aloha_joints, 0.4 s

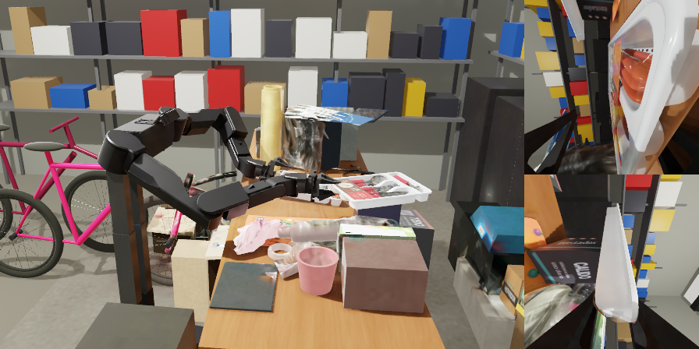R joints -63 6 60 -60 37 8 38, 829 6 167, 99 12 -1, 1 1 100, 37. L joints 68 -67 -109 109 -16 27 -46, 585 325 67, 99 -1 -16, -16 0 -99, 99. Torso joints 17. Base. Camera 978 -1591 794, -24 91 -34, 97 25 0
[1.183, -1.178, -1.904, 1.904, -0.285, 0.472, -0.802, 0.99, -1.106, 0.096, 1.042, -1.042, 0.641, 0.144, 0.659, 0.37, 0.017, 0.000, 0.000, 0.000]

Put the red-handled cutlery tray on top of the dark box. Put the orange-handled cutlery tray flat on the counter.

[1.207, -1.180, -1.901, 1.916, -0.219, 0.394, -0.791, 1.00, -1.105, 0.096, 1.041, -1.052, 0.641, 0.134, 0.658, 0.70, 0.017, 0.000, 0.000, 0.000]
